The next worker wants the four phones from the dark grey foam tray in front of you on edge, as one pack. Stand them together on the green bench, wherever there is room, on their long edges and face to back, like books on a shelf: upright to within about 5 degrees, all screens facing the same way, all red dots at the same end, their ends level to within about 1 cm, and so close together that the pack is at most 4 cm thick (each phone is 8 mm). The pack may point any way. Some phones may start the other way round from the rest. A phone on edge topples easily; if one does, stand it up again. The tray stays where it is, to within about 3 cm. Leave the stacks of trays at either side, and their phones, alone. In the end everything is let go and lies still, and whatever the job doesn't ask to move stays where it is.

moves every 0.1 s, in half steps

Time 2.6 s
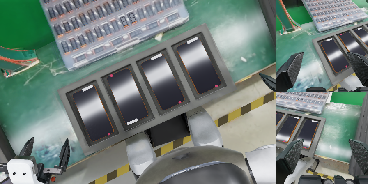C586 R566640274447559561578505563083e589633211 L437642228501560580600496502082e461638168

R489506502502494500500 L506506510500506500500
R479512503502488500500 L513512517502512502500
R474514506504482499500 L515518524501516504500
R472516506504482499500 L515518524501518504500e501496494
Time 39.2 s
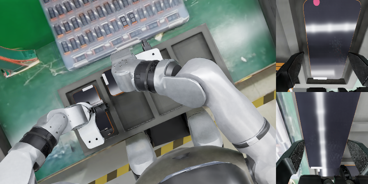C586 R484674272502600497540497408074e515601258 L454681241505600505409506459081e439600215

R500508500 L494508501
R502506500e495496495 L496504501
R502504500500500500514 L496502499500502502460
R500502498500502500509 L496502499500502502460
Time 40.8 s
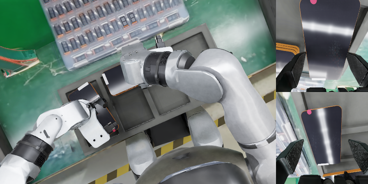C586 R491667275502600499524498403081e520593260 L457669242503600504419505442074e439596211

R520488500498516502500 L519478517502478498490
R521492499498516502500 L519482517502476498490
R524492501500520502500 L521486517500474498490
R528492502500522502500 L524486520500470498490
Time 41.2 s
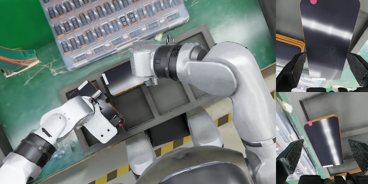C586 R496665276501600499512499401081e524591262 L460667244502600504428505431074e440596212

R519496498498516500500 L517488516502478498490
R519498498498514500500 L517490516502478498490
R522498503498518502500 L519492517502476500490
R528500502498522502500 L522492519502470500490
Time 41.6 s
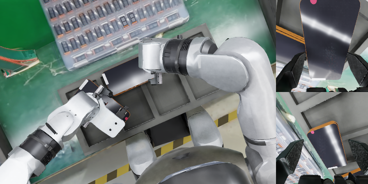C586 R500665277501600499501499400081e528589264 L463666247501600505438505421074e440595214

R519502498498516502500 L515494514502478498490
R521502499498516500500 L515494514500476498490
R526502502498518500500 L517494516500474498490
R532502503496522499500 L523494517500470498490
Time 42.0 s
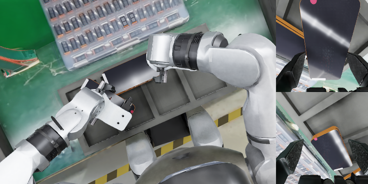C586 R505665278500600499489499401081e532589265 L466666249501600504450504413074e441596217

R523502499496516499500 L516494512502478498490e502510511
R521502499498516500500 L515494514502478498490e501510513
R524502501498518500500 L517494516502476498490
R530502503498522502500 L522492521502470500490
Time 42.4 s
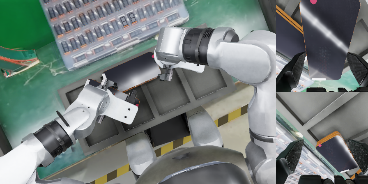C586 R509665279500600499478499402081e535589266 L469666250500600504463504407074e442597220

R520502500498516502500 L515494514502478500490
R521502499498516502500 L515494514502478498490
R525502499498518502500 L517494516502474498490
R530502503498522502500 L522494519500470498490
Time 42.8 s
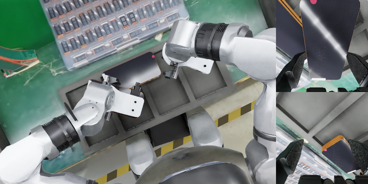C586 R514665280499600499467499406081e540588267 L472666252500600504476504403074e444598224

R519502498498514500500 L513492515502478498490
R519502498498516500500 L513492515502478498490
R522502501498518502500 L516492518502474498490
R528502502498522502500 L522492519502470498490
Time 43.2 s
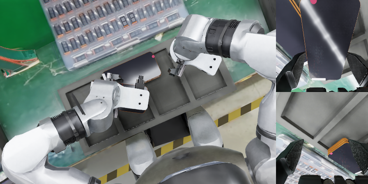C586 R519665281499600499457499410081e543588268 L476666254500600503490503401074e446599228

R519502498498514502500 L513492515502476500490
R517502498496514501500 L513492515502478500490
R518502500498516502500 L515492518502478498490
R522502503498520502500e528508504 L516492518502474498490e511520517
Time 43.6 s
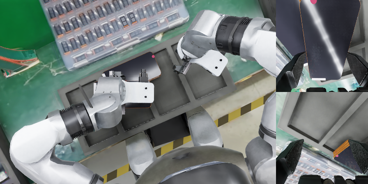C586 R523665282499600499447498415081e547588268 L478666255499600502503502400074e448601232

R520502500498518502500e526508504 L515490518504476499490e509520514
R515500497498514502500 L514490520504478499490
R510498500500512502500 L512488521504480499490
R511500498498512502500 L511490517504482499490
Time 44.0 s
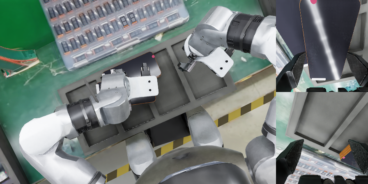C586 R527665283499600499439498420081e551588268 L481666257498600502515503401074e450604235

R513500499498510502500 L511490515504484499490
R511500498498510502500 L511490513502486498490
R511500498498510502500 L509492514502486498490
R505502497498508502500 L507492514502488498490
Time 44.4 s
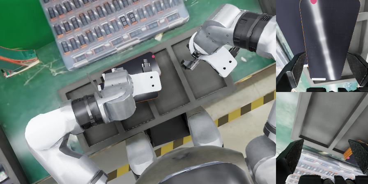C586 R529665284499600499434498425081e553588268 L482666258498600502523502403074e452606236

R505502497498506502500 L508492512504490499490
R505502497498506502500 L508490512504490499490
R507502497498506502500 L508490510502490498490e509488506
R507502497498506502500 L508490512502490498490e509482506
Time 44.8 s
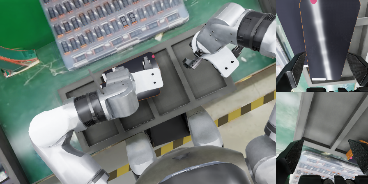C586 R531665284498600499432498427081e554588268 L483666260498600503529503404074e453607238

R505502497498506502500 L508492510502490498490
R505500497498506502500 L508496508502492498490
R505502497498506502500 L508492510502492498490
R507502497498506502500 L508490510502492498490
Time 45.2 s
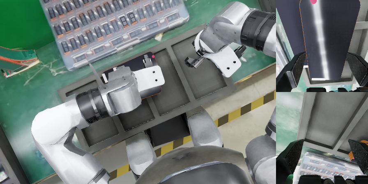C586 R532665284498600498429498430081e555588268 L484666260498600502533503406074e454606239

R505502497500506502500 L508492510502490498490e509484506
R506500499500508502500 L508492510502490498490e509480506
R505500497498506502500 L508492508502490498490
L507494506500494498490
